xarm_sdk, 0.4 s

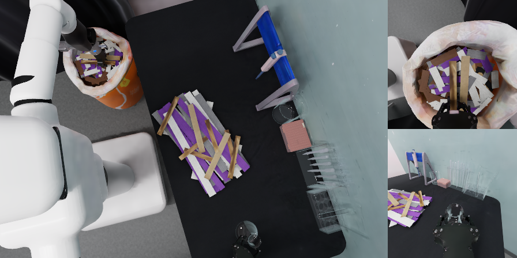R 489 -333 139, 78 57 -26, 59 -81 0, 39. L 54 575 -163, 0 -4 -100, 28 96 -3, 19. Camera 347 -67 1154, 4 16 -99, 97 -24 0
right.set_servo_cartesian([488.5, -333.3, 139.2, -179.4, -75.0, 35.3])
right.set_gripper_position(483)
left.set_servo_cartesian([54.5, 575.4, -162.7, -178.0, 0.6, 163.9])
left.set_gripper_position(239)

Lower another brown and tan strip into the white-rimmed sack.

right.set_servo_cartesian([488.7, -333.3, 139.5, -179.3, -75.0, 35.2])
right.set_gripper_position(0)
left.set_servo_cartesian([54.6, 575.4, -162.7, -177.5, 0.1, 164.0])
left.set_gripper_position(422)
